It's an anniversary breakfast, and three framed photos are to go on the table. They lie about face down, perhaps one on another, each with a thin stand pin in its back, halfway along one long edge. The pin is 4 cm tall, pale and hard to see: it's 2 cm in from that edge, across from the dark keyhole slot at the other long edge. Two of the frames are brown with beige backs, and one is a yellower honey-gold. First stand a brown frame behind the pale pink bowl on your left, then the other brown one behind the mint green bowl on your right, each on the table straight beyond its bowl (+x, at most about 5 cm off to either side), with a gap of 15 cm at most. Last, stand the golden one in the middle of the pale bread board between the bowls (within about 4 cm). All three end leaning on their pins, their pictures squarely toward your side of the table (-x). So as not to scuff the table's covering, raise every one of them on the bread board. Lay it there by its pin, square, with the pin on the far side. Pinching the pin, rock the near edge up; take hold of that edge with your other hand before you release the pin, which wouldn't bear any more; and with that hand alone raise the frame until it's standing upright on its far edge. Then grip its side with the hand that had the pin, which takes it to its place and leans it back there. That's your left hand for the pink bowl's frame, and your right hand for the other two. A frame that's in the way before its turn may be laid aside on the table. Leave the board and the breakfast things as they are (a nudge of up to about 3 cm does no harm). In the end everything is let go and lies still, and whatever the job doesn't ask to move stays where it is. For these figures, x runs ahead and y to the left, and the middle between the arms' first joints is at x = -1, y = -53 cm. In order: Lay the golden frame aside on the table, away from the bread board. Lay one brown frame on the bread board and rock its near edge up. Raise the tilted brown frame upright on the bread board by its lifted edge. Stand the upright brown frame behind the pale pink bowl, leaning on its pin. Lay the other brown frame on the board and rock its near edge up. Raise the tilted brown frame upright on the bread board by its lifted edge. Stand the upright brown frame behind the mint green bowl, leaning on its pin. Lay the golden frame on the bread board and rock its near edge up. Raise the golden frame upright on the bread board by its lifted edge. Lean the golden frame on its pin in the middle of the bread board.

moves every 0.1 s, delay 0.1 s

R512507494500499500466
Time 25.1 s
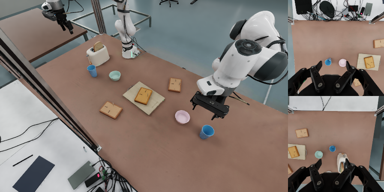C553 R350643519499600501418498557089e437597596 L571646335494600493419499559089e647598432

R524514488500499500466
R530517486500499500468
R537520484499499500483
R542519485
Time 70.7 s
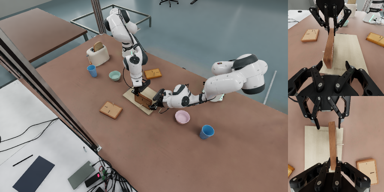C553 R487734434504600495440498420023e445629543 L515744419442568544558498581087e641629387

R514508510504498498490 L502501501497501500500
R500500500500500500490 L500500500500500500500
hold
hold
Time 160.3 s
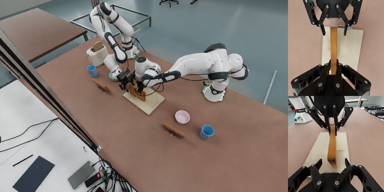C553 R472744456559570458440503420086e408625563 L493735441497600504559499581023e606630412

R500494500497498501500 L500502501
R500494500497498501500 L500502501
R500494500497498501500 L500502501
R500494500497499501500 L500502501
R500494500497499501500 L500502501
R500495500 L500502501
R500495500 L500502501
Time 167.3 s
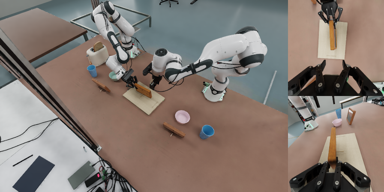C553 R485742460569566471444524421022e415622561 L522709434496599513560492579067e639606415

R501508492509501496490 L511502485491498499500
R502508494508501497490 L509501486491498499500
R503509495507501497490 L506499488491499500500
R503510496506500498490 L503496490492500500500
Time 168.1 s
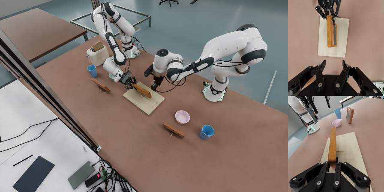C553 R484741458573564476445533423022e415622560 L525711432497600509559494581067e640604418

R504511498503501500490 L499495494495500500500
R504511498503501500490 L498494494495500500500
R504511498503501500490 L498494494495500500500
R504511498503501500490 L498494494495500500500
R504511498503501500490 L498494494495500500500
R504511497 L498494494495500500500
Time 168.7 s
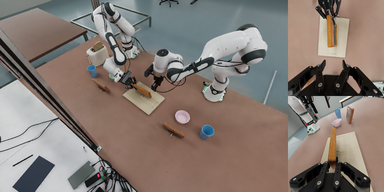C553 R484742458573565477445534424022e415623559 L526711432497600509559494581067e641604419

R503509496 L498495494495500500500
R502506495 L498495495496500500500
R500504495 L498496497
R499503496 L498497499
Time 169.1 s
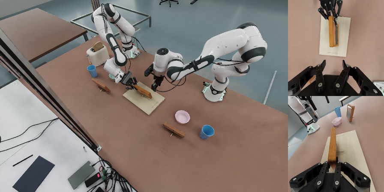C553 R485743458573565478445536424022e415624558 L525710430497600505559497581067e641603421

R499503497 L499498500
R500502498
R500502499
R500502499
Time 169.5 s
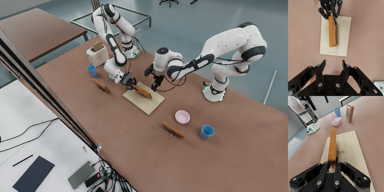C553 R485743457573564477445535424022e415624558 L525710430497600505559498581067e641603422

R500502499
R500502499
R500502499
R500502500
R500502500
R500502500
R500502500
R500502500
R500502500
R500502500
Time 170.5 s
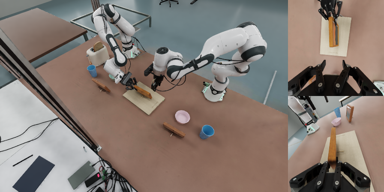C553 R485743457573565477445535424022e415624558 L525710430497600505559498581067e641603422

R500502501
R500502501
R500502501
R500502501500500500540
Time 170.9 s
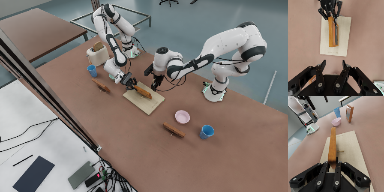C553 R485743457573565477445535424022e415625557 L525710430497600505559498581067e641603422

R500502501500500500540
R500502501500500500540
R501501502500499500532
R501500502500499500519
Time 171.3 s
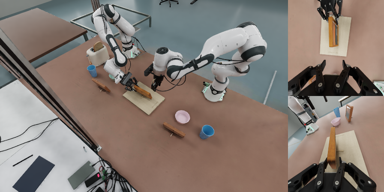C553 R485744457572565476444535425051e415625557 L525710430497600505559498581067e641603422

R500499502500499500508
R500498501
R500498501
R500498501
R500498501
R500498501
R500498501
R500498501
R492491504
R484484507
R476477510
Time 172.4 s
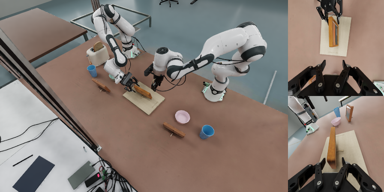C553 R485744457573565477445535424065e414625558 L525710430497600505559498581067e641603422

R470471514
R468466516
R468464519
R473461521
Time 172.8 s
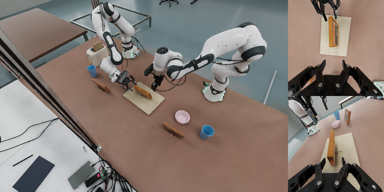C553 R477737456574563476445535424065e413622562 L525710430497600505559498581067e641603422

R476459523502499503500
R481457523502500503500
R483455522502500504500
R488468520502500503500
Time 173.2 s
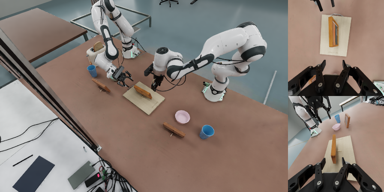C553 R471725458574562476446535424065e415615569 L525710430497600505559498581067e641603422

R492481517502500503500
R496493515
R499498513
R499499512
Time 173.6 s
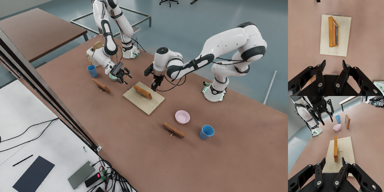C553 R469720460573564477446534423065e419610573 L525710430497600505559498581067e641603422

R498498510
R498497509
R497497509
R497497509
R497497509
R497497509
R497497509
R498497508
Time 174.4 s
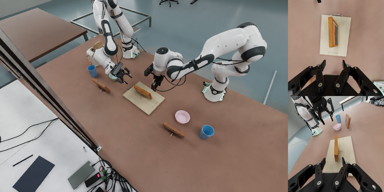C553 R469720461573565478446535424065e419610574 L525710430497600505559497581067e641603421

R499496506
R500496504
R501497502
R501498501
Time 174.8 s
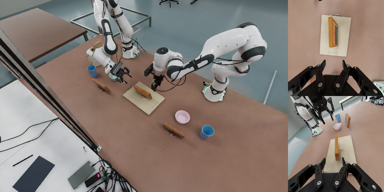C553 R468720462573565478445535424065e420609575 L525710430497600505559497581067e641603421

R501498501
R501498500
R501498500
R501498500
R501498500
R501498500
R500498500
hold
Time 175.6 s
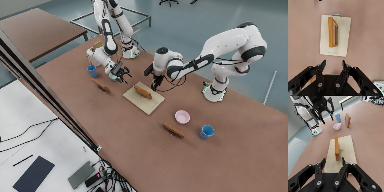C553 R469719462573565477445535424065e421609575 L525710430497600505559497581067e640603421

hold
hold
hold
hold
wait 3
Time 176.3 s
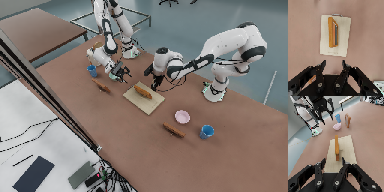C553 R469719462573565477445535424065e421609575 L525710430497600505559497581067e640603421

hold
hold
hold
hold
